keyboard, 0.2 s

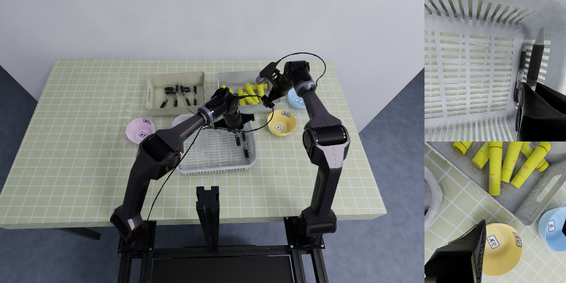R 236 758 626, -4 95 32, 72 -19 67, 99. L 79 791 490, 20 97 12, 97 -21 11, 9. Camera 894, -2 87 48, 100 2 0

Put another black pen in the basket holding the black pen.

L> a1 r10 i1 l1 x8
